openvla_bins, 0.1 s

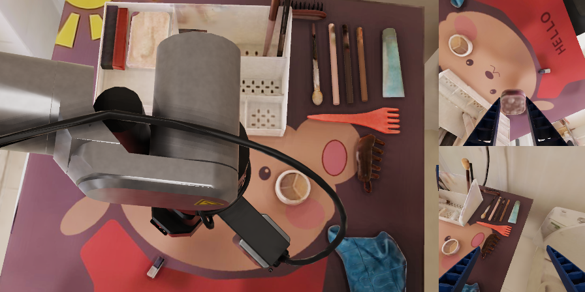R 315 21 657, -19 -57 80, 96 -26 5, 101. L -27 66 672, 0 30 95, -65 73 -23, 35. Camera 802, 0 -30 -95

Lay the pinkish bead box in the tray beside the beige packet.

128 128 128 128 128 128 255 127 125 129 128 127 125 75
